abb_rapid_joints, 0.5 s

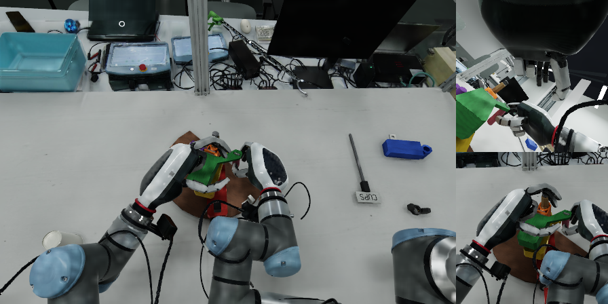R joints 18 -42 87 -254 -28 -34, 562 -118 140, 42 74 -52, 88 -47 4, 21, tips -29 117 187, -30 153 188, -52 159 185, -19 106 114, -62 116 85. L joints -16 -118 -110 -11 48 87, 458 -60 314, -17 -96 21, -91 7 -41, 57, tips -66 -94 181, -64 -170 185, -84 -159 173, -37 -102 119, -79 -117 77. Camera 186 -29 844, 50 -7 -86, -6 -100 5
T_ROB_R: MoveAbsJ [18.1,-42.4,87.3,-253.7,-28.5,-33.6], vmax, fine, tool0;
T_ROB_R: g_MoveTo 21.2;
T_ROB_R: Set_thumb [-29.4,116.9,186.6];
T_ROB_R: Set_index [-30.1,152.7,188.3];
T_ROB_R: Set_middle [-51.5,159.3,185.0];
T_ROB_R: Set_ring [-18.6,106.0,114.0];
T_ROB_R: Set_little [-62.2,116.1,84.8];
T_ROB_L: MoveAbsJ [-15.9,-117.6,-110.3,-11.2,47.6,87.2], vmax, fine, tool0;
T_ROB_L: g_MoveTo 56.7;
T_ROB_L: Set_thumb [-66.2,-94.1,181.2];
T_ROB_L: Set_index [-64.2,-169.6,184.5];
T_ROB_L: Set_middle [-83.7,-159.0,172.9];
T_ROB_L: Set_ring [-37.0,-101.9,119.2];
T_ROB_L: Set_little [-79.5,-117.0,76.9];

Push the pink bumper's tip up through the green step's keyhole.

T_ROB_R: MoveAbsJ [18.2,-42.4,87.9,-254.3,-28.5,-33.8], vmax, fine, tool0;
T_ROB_R: g_MoveTo 0.0;
T_ROB_R: Set_thumb [-29.4,116.3,187.1];
T_ROB_R: Set_index [-30.0,152.3,188.0];
T_ROB_R: Set_middle [-51.5,159.2,184.9];
T_ROB_R: Set_ring [-18.5,106.1,113.8];
T_ROB_L: g_MoveTo 60.4;
T_ROB_L: Set_thumb [-66.2,-94.6,181.0];
T_ROB_L: Set_index [-64.2,-168.9,184.3];
T_ROB_L: Set_ring [-36.8,-102.0,118.9];
